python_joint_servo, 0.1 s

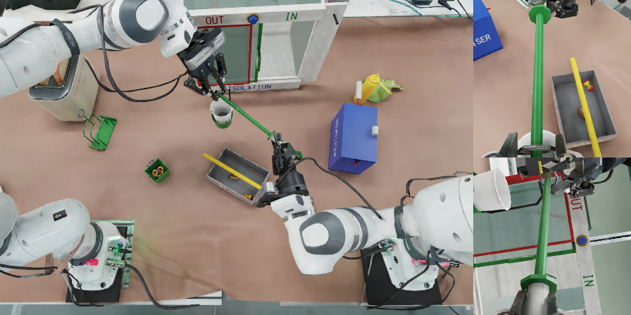R joints -53 2 143 -149 -100 97 68, 258 -73 310, 98 20 -5, 8 -17 98, 18. L joints 27 12 -64 -109 -26 111 104, 394 94 337, -37 -44 -82, -76 65 0, 32. Camera -50 34 1037, 33 1 -94, -1 -100 -1
right.servo_j([-0.928, 0.027, 2.492, -2.597, -1.743, 1.687, 1.194])
right.gripper.move(0.018)
left.servo_j([0.467, 0.204, -1.120, -1.895, -0.458, 1.935, 1.810])
left.gripper.move(0.032)

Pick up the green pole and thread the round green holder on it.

right.gripper.move(0.000)
left.servo_j([0.419, 0.200, -1.144, -1.927, -0.472, 2.001, 1.758])
left.gripper.move(0.000)
